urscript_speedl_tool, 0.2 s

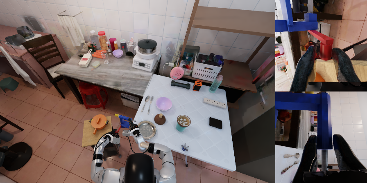R -74 866 451, -44 2 90, 2 -100 3, 24. L -200 999 415, 34 61 72, -21 79 -57, 24. Camera 1034, -1 76 65, 100 2 0

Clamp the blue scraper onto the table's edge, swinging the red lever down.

speedl(in_tool([0.000, 0.000, 0.000, 0.00, 0.00, 0.00]), a=5) # right
rq_move(255) # right
speedl(in_tool([0.000, -0.059, -0.013, 0.16, 0.04, 0.03]), a=5) # left
rq_move(193) # left
